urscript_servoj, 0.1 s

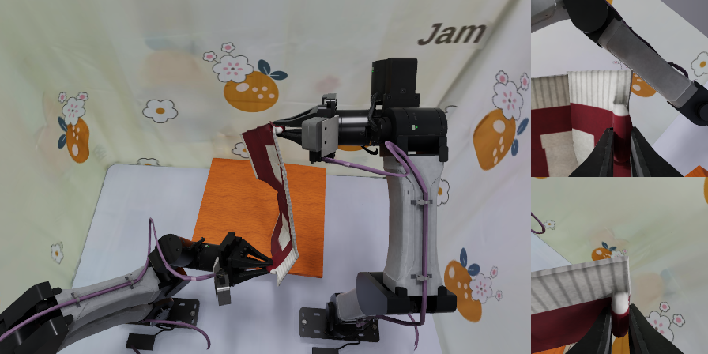R joints 6 86 120 -82 -74 -101, 236 -44 500, 9 98 -20, 59 11 80, 11. L joints -49 49 6 61 47 42, 68 -36 274, -13 -97 21, -58 -10 -81, 12. Camera -116 -30 916, 52 1 -85, 7 -100 2
servoj([0.0988, 1.5076, 2.0988, -1.4245, -1.2907, -1.7644]) # right
rq_move(223) # right
servoj([-0.8494, 0.8490, 0.1005, 1.0656, 0.8266, 0.7393]) # left
rq_move(222) # left

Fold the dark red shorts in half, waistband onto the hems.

servoj([0.0984, 1.5085, 2.1083, -1.4281, -1.2867, -1.7586]) # right
rq_move(255) # right
rq_move(255) # left
